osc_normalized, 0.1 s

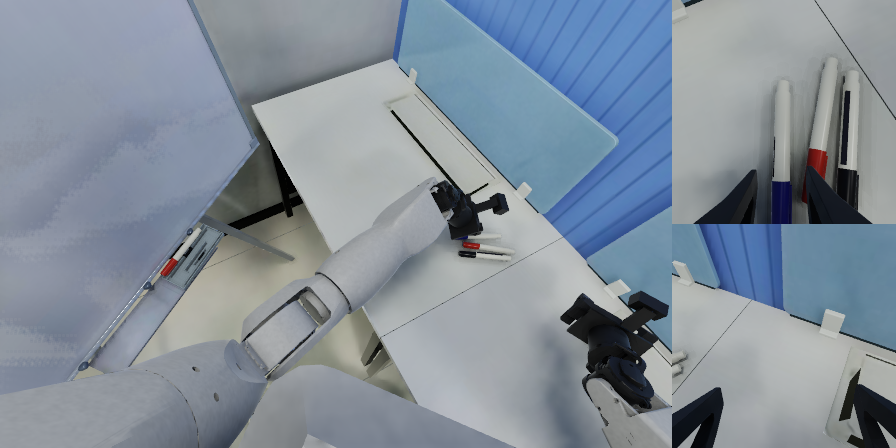R 496 -349 156, 84 -24 -49, -27 -96 1, 81. L 652 -97 67, 31 -59 -75, -91 -40 -6, 30. Base. Head 22 60. Camera 132 80 817, 46 18 -87, 37 -93 0

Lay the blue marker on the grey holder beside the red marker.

[0.000, 0.000, 0.000, 0.000, 0.000, 0.000, -0.82, 0.001, 0.002, -0.020, -0.002, 0.001, -0.005, 0.32, 0.000, 0.000, 0.000, 0.000, 0.000]
